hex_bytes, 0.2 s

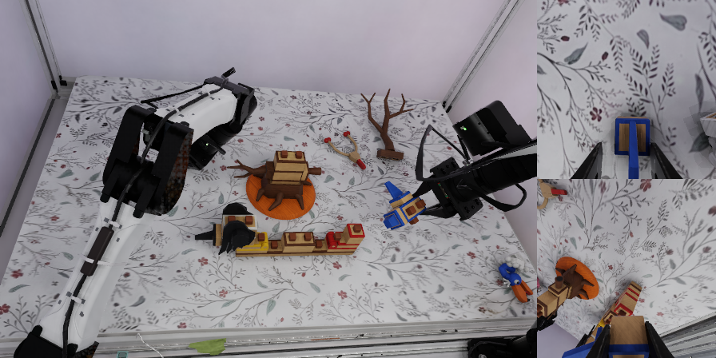R 377 535 416, -31 92 22, 54 36 -76, 31. L -88 673 590, -46 87 19, 42 2 91, 41. Camera 699, 12 77 63, 99 -15 0

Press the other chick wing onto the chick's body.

800800800800800800CF07FB80684780080080093E
